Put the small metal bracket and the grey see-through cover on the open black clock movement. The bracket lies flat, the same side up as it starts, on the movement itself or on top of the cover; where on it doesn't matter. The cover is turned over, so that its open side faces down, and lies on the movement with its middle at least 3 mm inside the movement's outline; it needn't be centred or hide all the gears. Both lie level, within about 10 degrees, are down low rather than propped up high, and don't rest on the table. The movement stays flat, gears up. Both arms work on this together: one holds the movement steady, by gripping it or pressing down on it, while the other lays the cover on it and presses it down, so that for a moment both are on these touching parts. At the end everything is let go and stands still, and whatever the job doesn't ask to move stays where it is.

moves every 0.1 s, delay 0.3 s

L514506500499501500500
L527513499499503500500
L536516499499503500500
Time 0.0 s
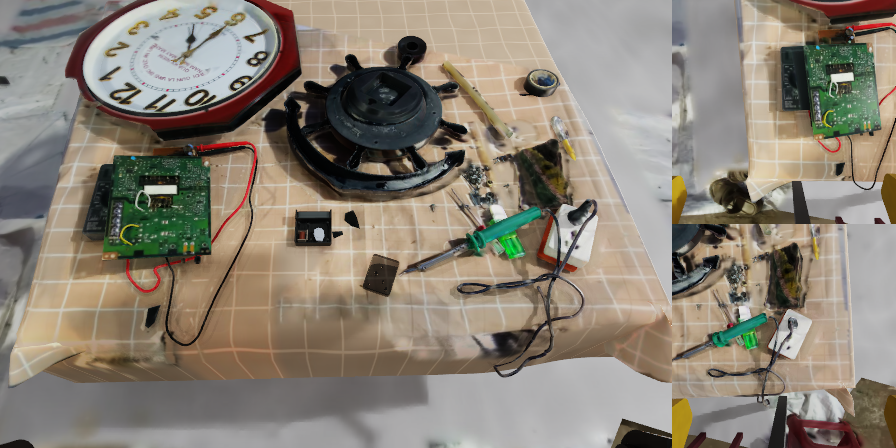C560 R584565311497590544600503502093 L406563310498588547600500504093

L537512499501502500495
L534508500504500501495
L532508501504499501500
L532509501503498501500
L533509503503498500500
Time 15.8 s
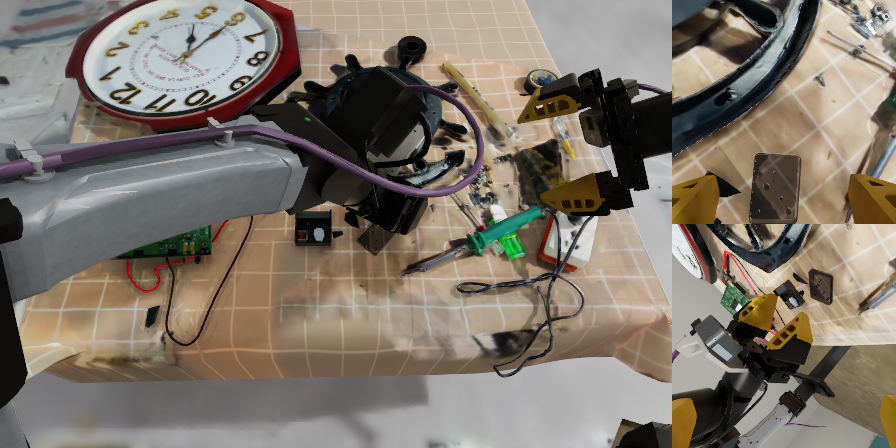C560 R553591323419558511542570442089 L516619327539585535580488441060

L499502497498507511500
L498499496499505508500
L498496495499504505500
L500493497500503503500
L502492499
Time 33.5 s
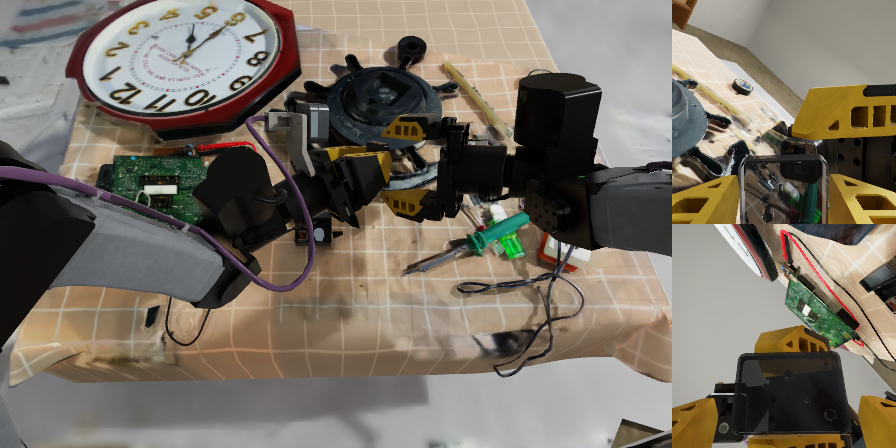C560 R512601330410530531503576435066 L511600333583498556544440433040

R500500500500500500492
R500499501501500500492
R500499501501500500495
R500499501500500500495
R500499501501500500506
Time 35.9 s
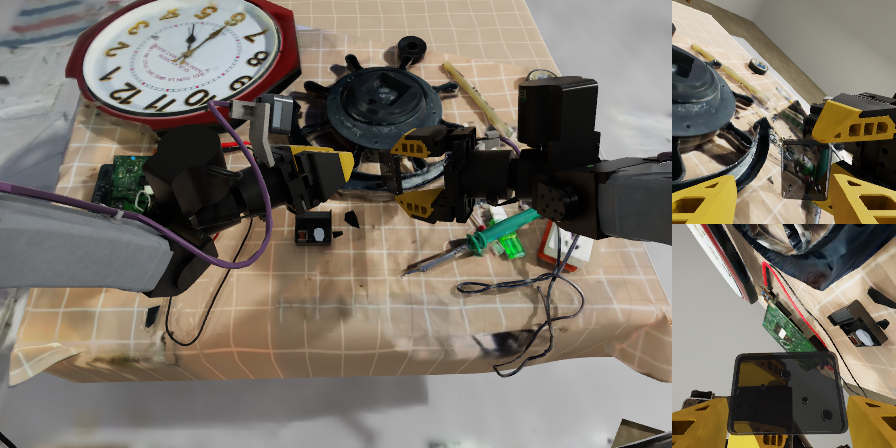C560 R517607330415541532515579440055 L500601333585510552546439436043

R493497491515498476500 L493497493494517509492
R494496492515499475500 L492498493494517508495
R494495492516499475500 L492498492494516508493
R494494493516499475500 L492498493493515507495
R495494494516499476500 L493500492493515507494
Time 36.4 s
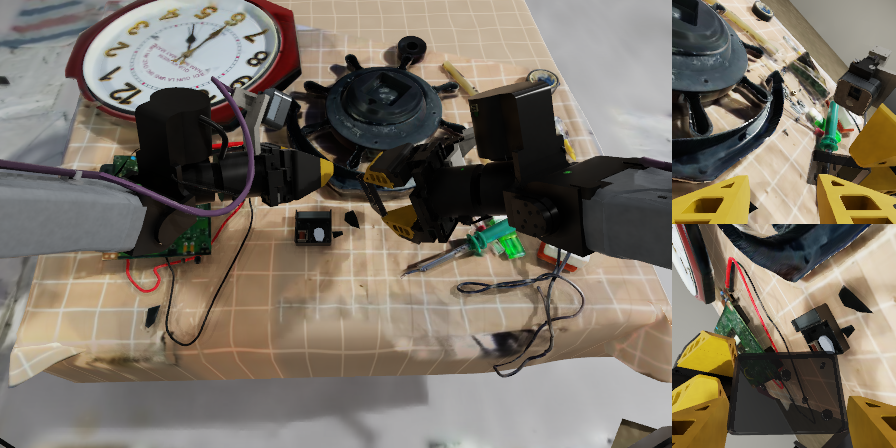C560 R510611323428560534545578457055 L494608334589531534545438436028

R495494495517500476500 L493504492492514507500
R496494496517500476500 L493509491491514507493
R496494497517500476500 L492515491489514508495
R496495499516501475500 L491517490488514508494
R496498500516501475500 L491515490488513507500
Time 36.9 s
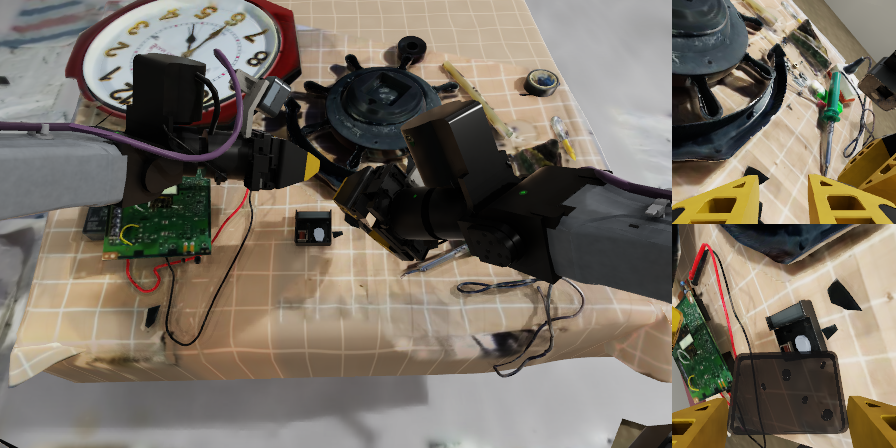C560 R504614318445573541569568473055 L490608335589541520543440433019

R497504499515501473500 L492513489489513506495
R499507498514501473500 L492513488488513506500
R500507499514501473500 L493513488488513507500
R499505500515501473500 L493513488487513507500
R500505501516501473500 L492514487486513507495
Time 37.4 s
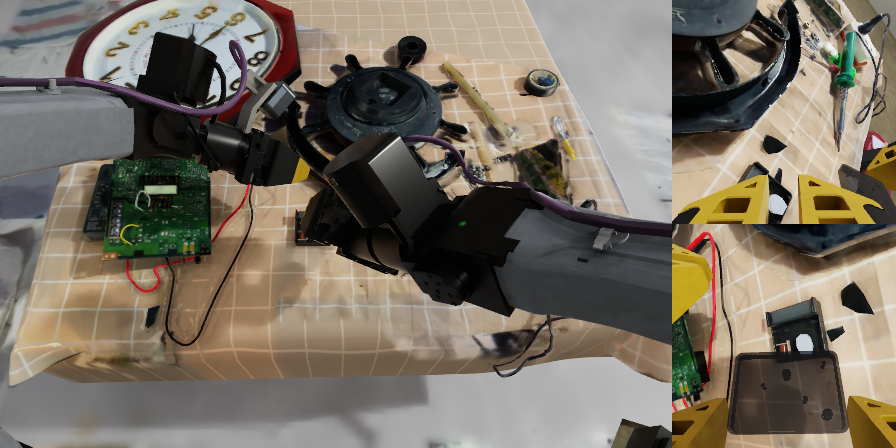C560 R497615314462576553586551488055 L487613336584553506543440433009

R500505502516501473500 L492516486486513508495
R501506503516501473500 L492519485485513510500
R502506505516501473500 L492521484484513512500
R506501505512502479500 L493515484486510510500
R508501507510502484500 L494512481487508508500
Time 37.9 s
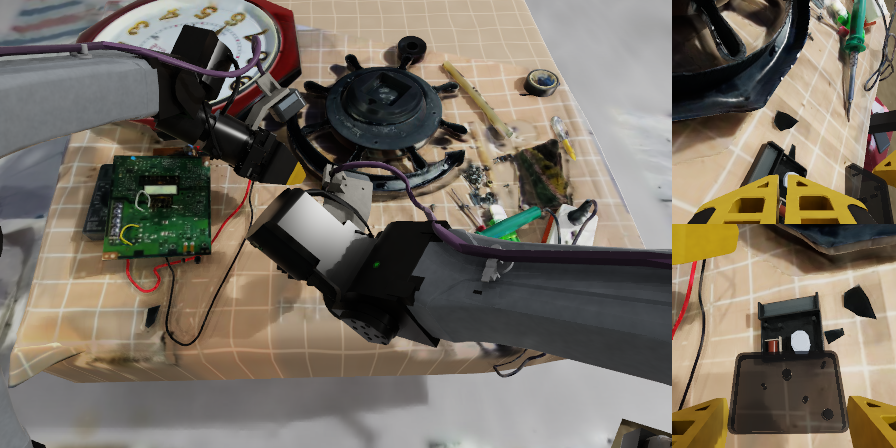C560 R492620312481574564597525499055 L486619337578561490539439431000

R509500508508503488500 L495508480488507507500
R507502508506502490500 L498506484489506506500
R503503507505502491500 L499506486490505505500
R501501506505501493500 L500506485490505505500
R499499507506501494500 L501506485490505505500
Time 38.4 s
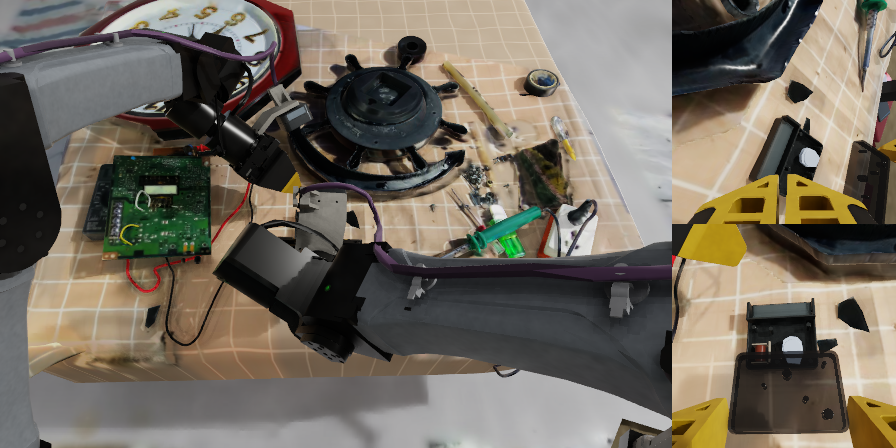C560 R491625313494570571600507501055 L484624336570568477538438432000

R499499506506501495500 L502505486490505504500
R499498506505501495500 L502505485490504504500
R499496505505501496500 L501503485490503503500
R500493504504501497500 L500501485491502503500
R500492504504502498500 L500500487492501502500
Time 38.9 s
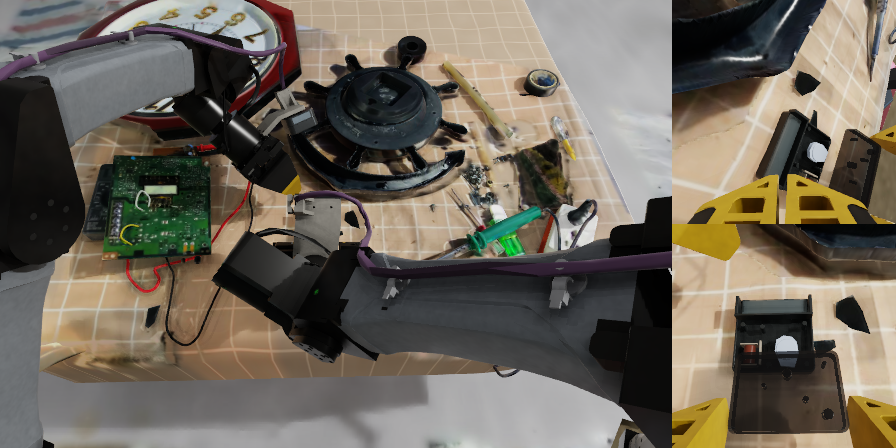C560 R492629314498569573600501502055 L484626336566570473538438431000

R500492503504502497500 L501500488492501501500
R500492503504502497500 L501499488492501501500
R502494502503501497500 L502500489493501501500
R505499500501501497500 L501500490494501501500
R506502500500501497500 L501499493495500500500
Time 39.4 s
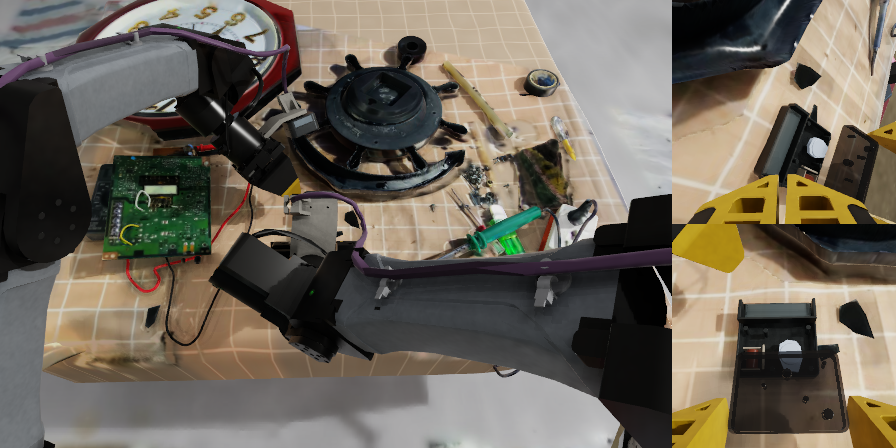C560 R490628315499567574600500502055 L483627335564571470538437432000

R505502499 L500498496
R504502499 L500498499
R502502499
L501498501
L501498501
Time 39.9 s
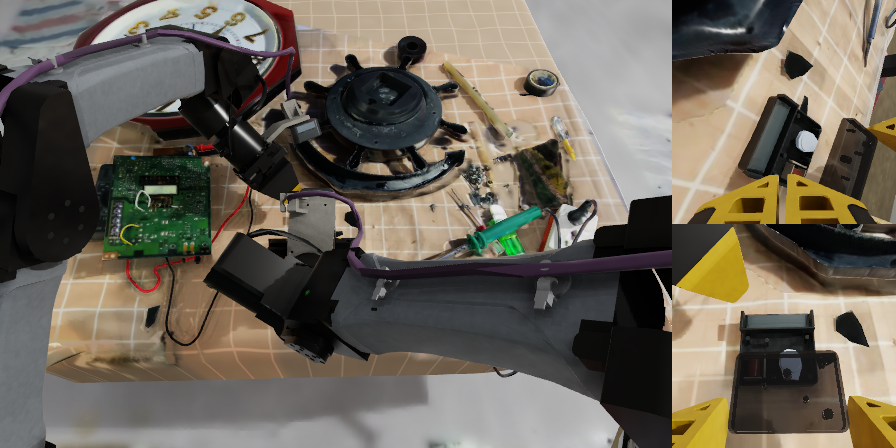C560 R491627315501565576600498501055 L484627332563570465538434436000

L501498501
hold
hold
hold
hold
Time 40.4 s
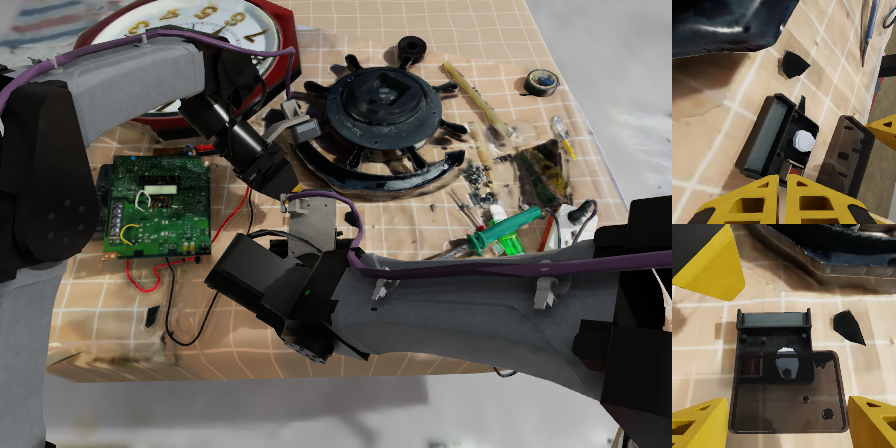C560 R491627315501565576600497500055 L484627332563569465538433436000

hold
R498502505499500500500 L505501501
R497503510498500500500 L511501501
R495506514497500501500 L515503502
R494507514497499501500 L519505502
R496505512497499501500 L515506502
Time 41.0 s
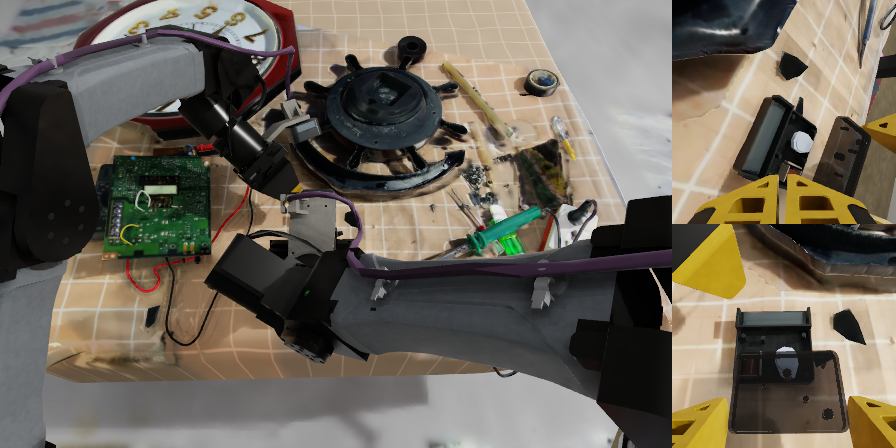C560 R491628315502565576600497501055 L484627332563569465538433436000

R496506508497499502500 L512509504
R494506506497498503500 L509509505
R493506506497499503500 L509510506
R494504507498499504500 L508508505
R494501506499499504500 L507509504
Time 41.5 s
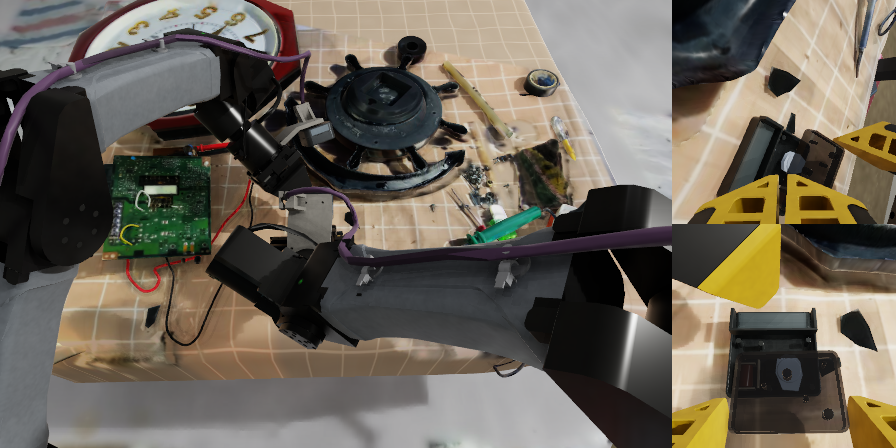C560 R491631318503567574600494500055 L488628331563569464538432437000

R495501505499499504500 L506510504
R495501505499499503500 L506512504
R495501505499499503500 L505512503
R496501505499499503500 L505510502
R496501504499499503500 L504508501
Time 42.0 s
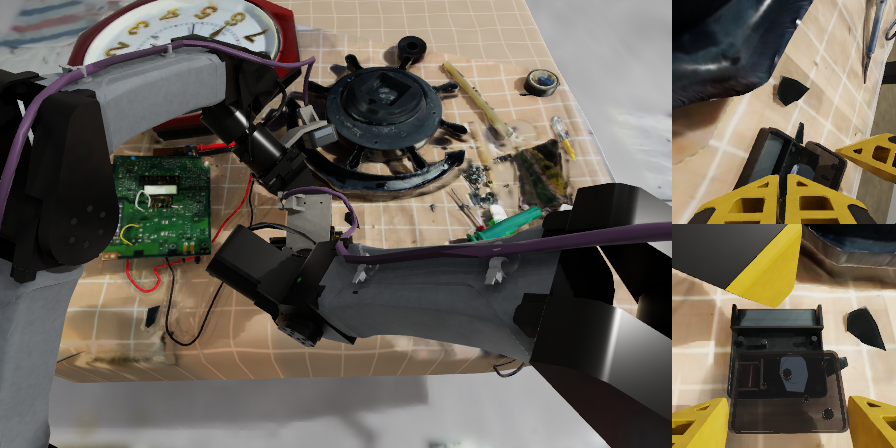C560 R490632318503568573600495501055 L490630332563569465538433436000

R497501502 L503507500
R498501501 L503507500
L503507500
L502506499
L501506498
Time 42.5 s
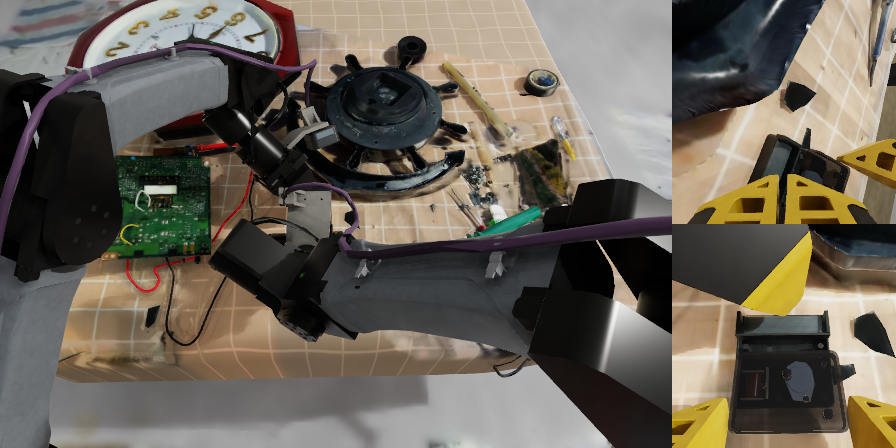C560 R490632319501568573600497501055 L490631333564569465538433436000

L500504498
L499502499
hold
hold
L499504499
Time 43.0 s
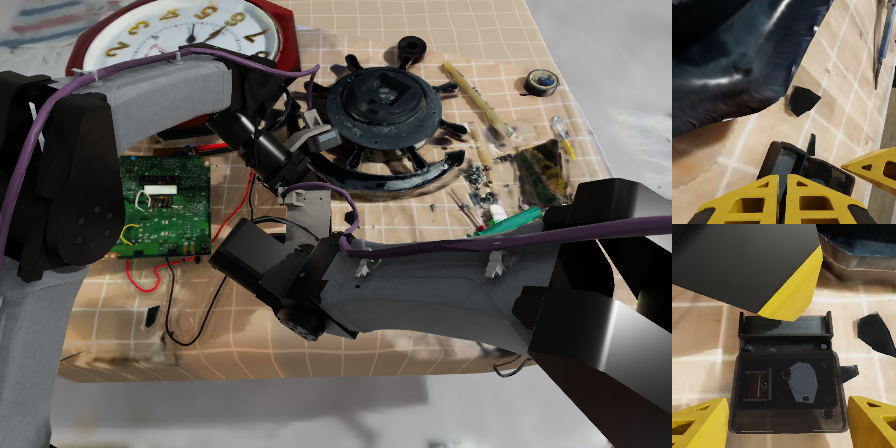C560 R489633320500568573600498502055 L491632333564569466538433436000

L499507498499501501500
L499509498498501501500
L499510498498501501500
L499508499
R501503499499500499500 L498508499
R501506498 L498508499
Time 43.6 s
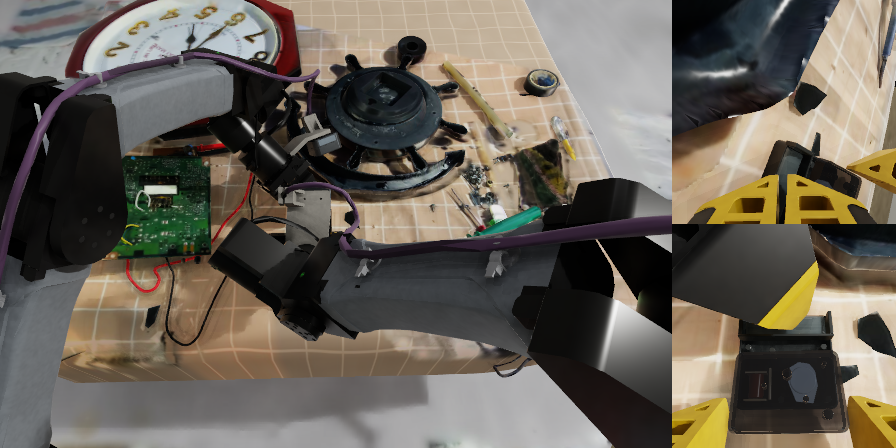C560 R489633319500568573600498502055 L491634332564568465538432437000

R502507498499500498500 L498508499
R502510498498500497500 L498508499
R503513498498500496500 L498508499
R504514497498500496500 L498508499
R505513496497500496500 L498508499
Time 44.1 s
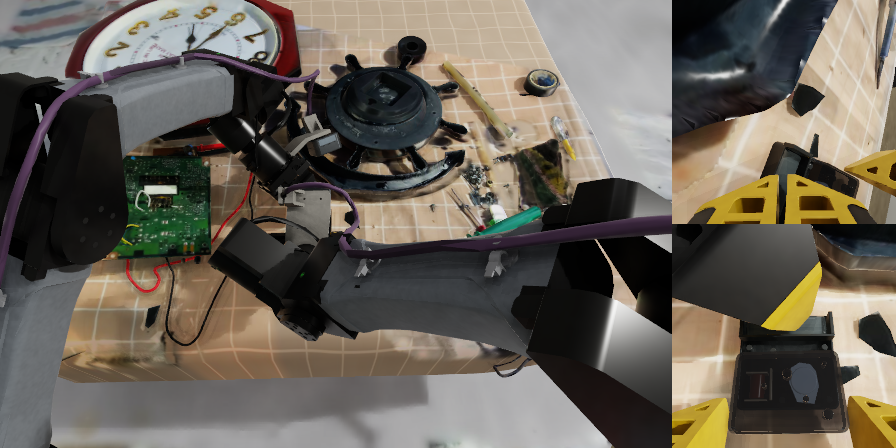C560 R489633320500568573600498502055 L491634332564568464538431438000

R506513495497500496500 L498508499
R506513495497500496500 L498508499
R506512495497500496500 L498508499
R506512495497500496500 L498508499
R506512495497500496500 L498508499
R506512495497500496500 L498508499
R506512495497500496500 L498508499
R506512495497500496514 L498508499
R506512495497500496511 L498508499
R506508496498500497506 L498508499
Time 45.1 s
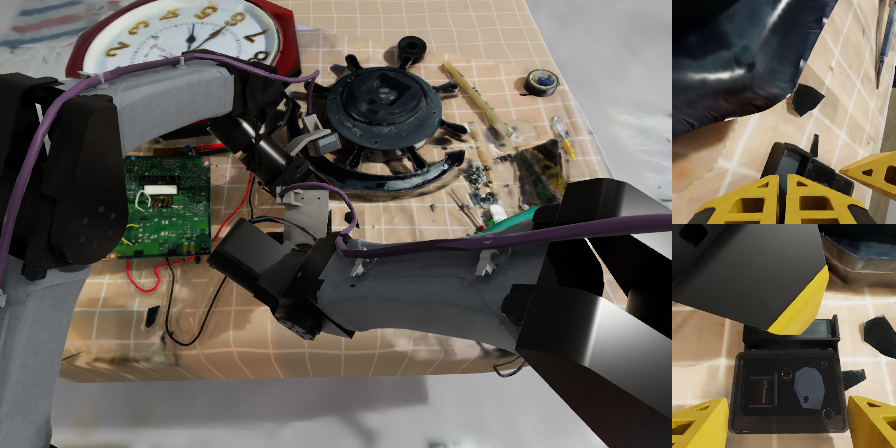C560 R488633320500568574600498501055 L491634332564568464538431438000

R504500498 L497508499
R504500498 L497508499
R504500498 L497508499
R502490499501500501500 L498497502502501502500
R500480500502500503500 L499485504505501501500
R498470501503500506500 L500475505508501499500
R497460502504500508500 L501464507510501498500
R494451504506500511500 L485455508510498499500
R491445506508501513500 L470446509510495499500
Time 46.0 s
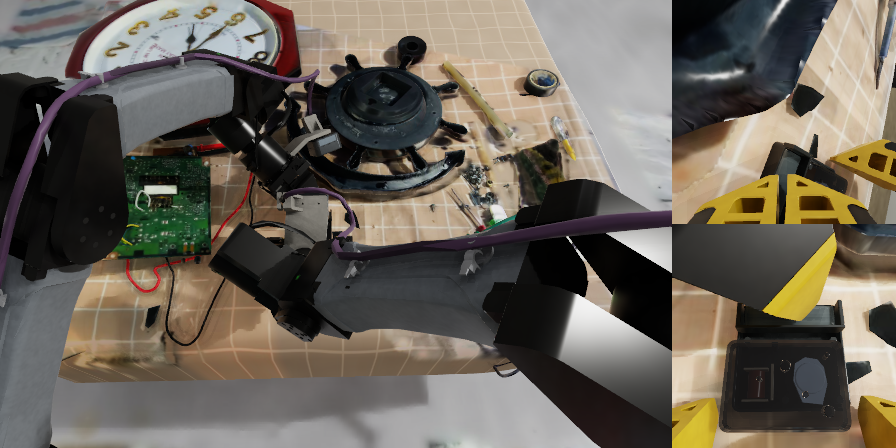C560 R489636319501569572600496502067 L491634332564568464537431438000

R506450507502501510500 L462442501509493499500
R522457509495501507500 L456443496509492500500
R530463510491500505500 L462452492507493500500
R537471510488500503495 L469458486507494500500
R538479507486498501495 L472462482507495500500
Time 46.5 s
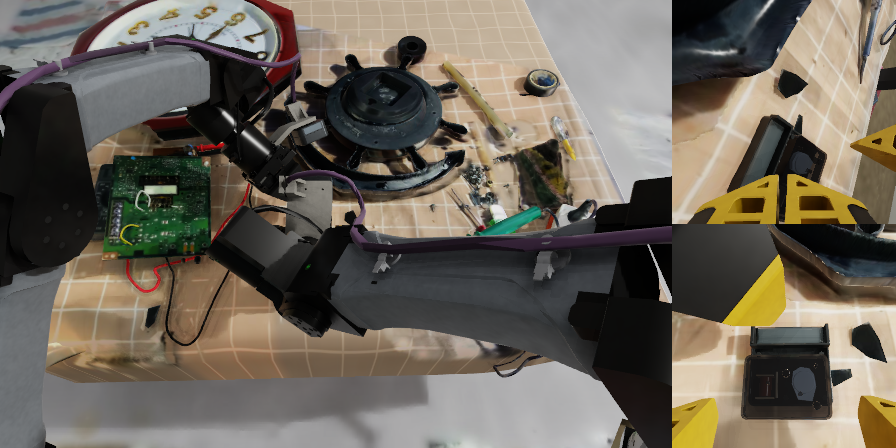C560 R490626319497570572600502502067 L485626332567568469540432438000

R536485505485496500492 L473463480508495501500
R538487506485496501492 L473461483510494500500
R537486506485495502492 L474462482510493500500
R534483507487495503492 L475465481509493500500
R533482508487495503492 L476467480508492501500
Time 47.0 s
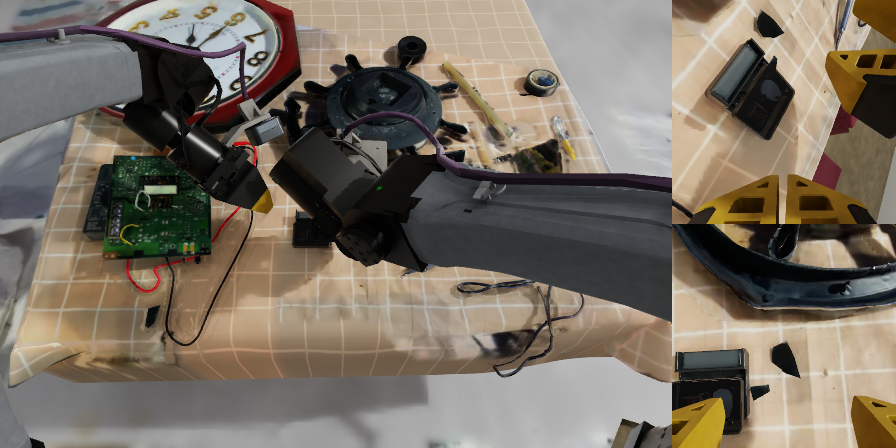C560 R506621324500582557600501498058 L474617323569568473545431443000

R531481510488494503492 L476468478508492501500
R528479512489494504492 L477470478508492501500
R528480514489494504492 L483475487508494501500
R529484514488494503492 L489480496507496501500
R529490513488494502492 L493486502506497501500
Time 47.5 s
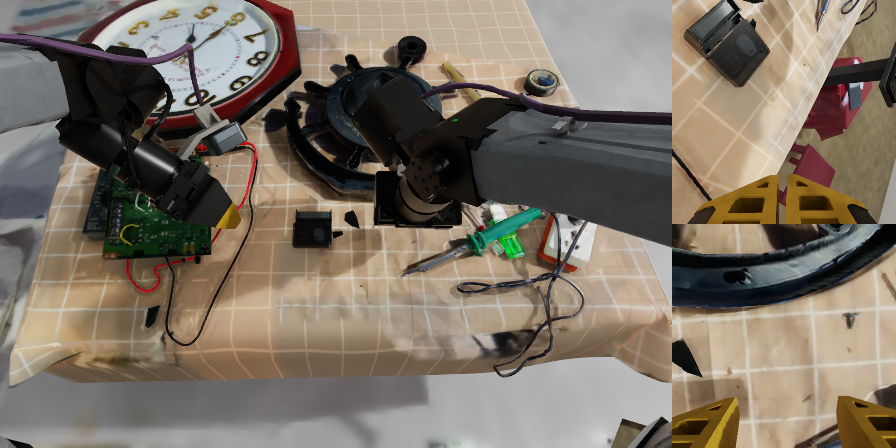C560 R525623326503594535600498497043 L466610312571568480549432445000

R531498512486494501492 L494488502505498502500
R531503509485494501492 L494488502505498502500
R529501510486494501492 L494488502505498502500
R519498507491495502492 L494488502505498501500
R513499506494495502492 L496490501505498501500
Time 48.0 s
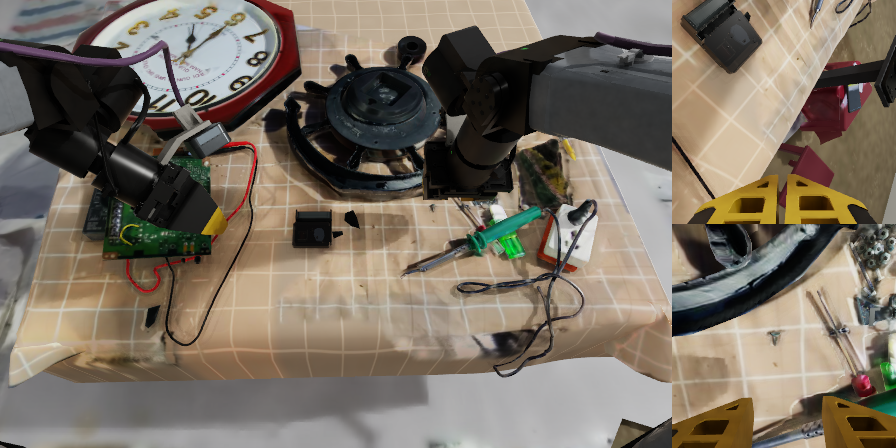C560 R540622331501598517600499498029 L464607310571568483550433445000

R509500505496495502495 L498495500
R508502509497496502500
R508502510498497502500 L500504500
R507500510 L501504500
R505498510500498502500 L501502501
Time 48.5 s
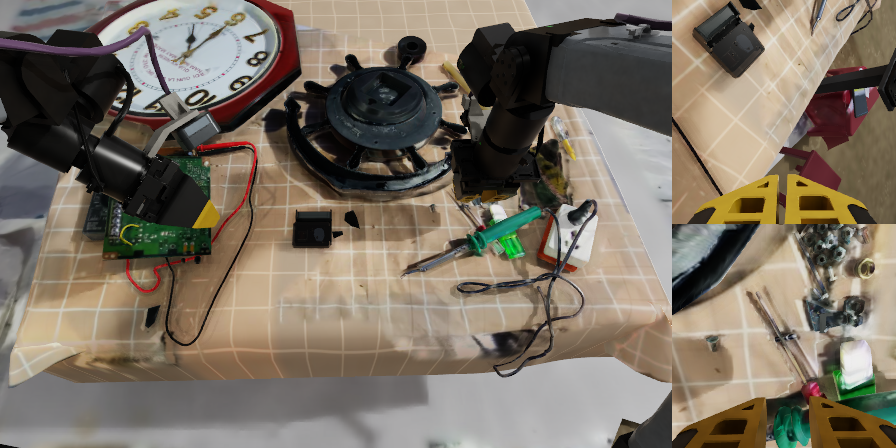C560 R549626332502600503600498501017 L462603310571570488552437443000

R503497510
R503497510500499502500
R504498510
R503497510501499501500
R501495509
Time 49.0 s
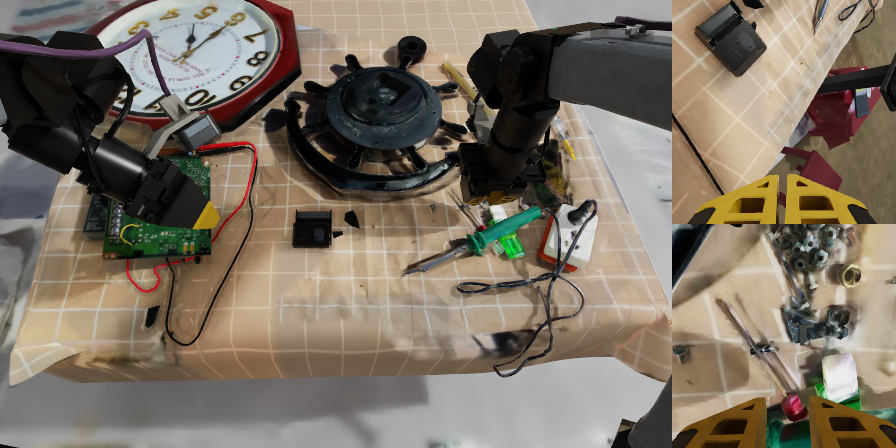C560 R553629333502600498600498502017 L462603310570570488553437443000

R499493509
R499492509503499502500
R499492509503499502500
R499494507
R499496504
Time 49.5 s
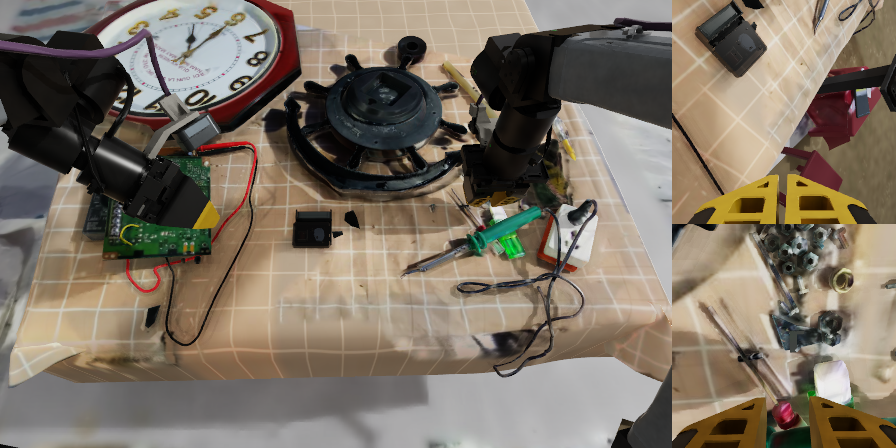C560 R554630334502600497600498502017 L462603310571570488553437443000

R499498502
hold
hold
hold
hold
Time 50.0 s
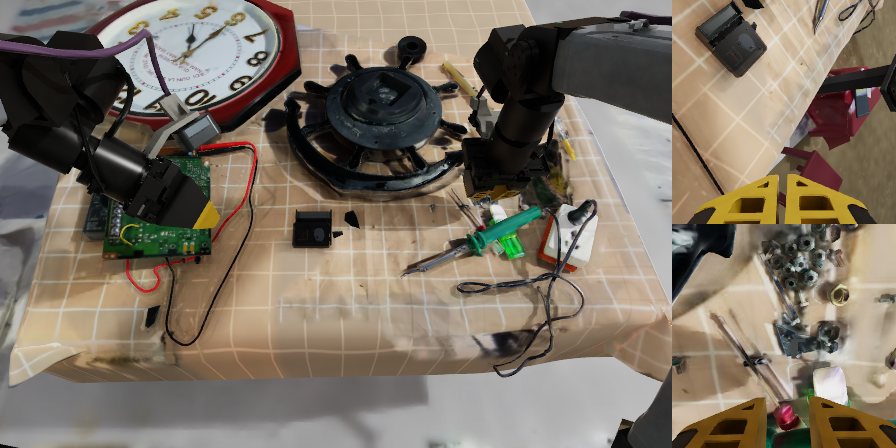C560 R554629335501600499600499503017 L462603310571570488553437443000

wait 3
R502504503
R504508505
R505512506
R504514506
R502514507
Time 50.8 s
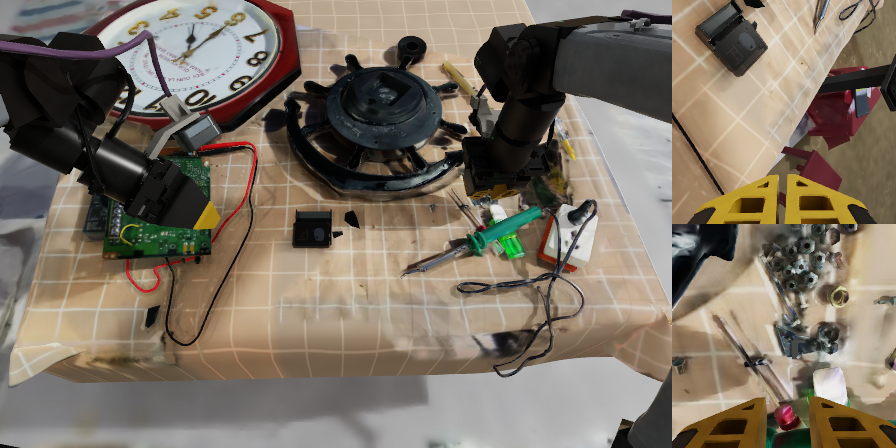C560 R554629336500600499600500503017 L462604310570570488553437443000

R500510507
R499511506
R499513505
R499515504
R500516503
